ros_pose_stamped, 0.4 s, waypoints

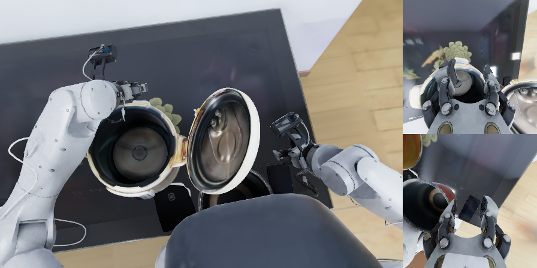R 337 -233 225, 43 24 -87, 42 -91 -5, 55. L 552 170 304, 48 -28 -83, -8 -96 28, 59. Camera 189 33 1027, 27 -4 -96, -15 -99 0
right_pose: {position: {x: 0.3370, y: -0.2331, z: 0.2252}, orientation: {x: -0.945, y: -0.200, z: -0.246, w: 0.077}}
right_gripper: {position: 0.0550}
left_pose: {position: {x: 0.5519, y: 0.1701, z: 0.3041}, orientation: {x: 0.956, y: -0.003, z: 0.253, w: 0.146}}
left_gripper: {position: 0.0585}

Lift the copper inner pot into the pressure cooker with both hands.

right_pose: {position: {x: 0.2775, y: -0.1896, z: 0.1955}, orientation: {x: -0.966, y: -0.220, z: -0.096, w: 0.101}}
right_gripper: {position: 0.0546}
left_pose: {position: {x: 0.5752, y: 0.0594, z: 0.2365}, orientation: {x: 0.991, y: 0.068, z: 0.103, w: 0.048}}
left_gripper: {position: 0.0577}
